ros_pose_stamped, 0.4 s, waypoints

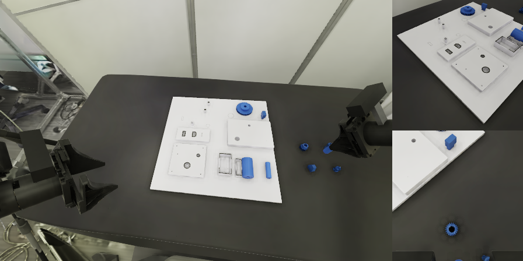R 434 -346 81, 45 38 -81, 69 -72 5, 12. L 297 262 119, 60 -61 -51, -70 -71 2, 74. Camera 191 13 515, 54 8 -84, 8 -100 -4
right_pose: {position: {x: 0.4335, y: -0.3457, z: 0.0813}, orientation: {x: -0.881, y: -0.360, z: -0.293, w: 0.094}}
right_gripper: {position: 0.0124}
left_pose: {position: {x: 0.2965, y: 0.2619, z: 0.1194}, orientation: {x: 0.807, y: -0.325, z: 0.453, w: 0.195}}
left_gripper: {position: 0.0740}

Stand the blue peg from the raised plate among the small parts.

right_pose: {position: {x: 0.4280, y: -0.3461, z: 0.0433}, orientation: {x: -0.880, y: -0.369, z: -0.275, w: 0.116}}
right_gripper: {position: 0.0055}
left_pose: {position: {x: 0.2967, y: 0.2617, z: 0.1196}, orientation: {x: 0.807, y: -0.325, z: 0.453, w: 0.194}}
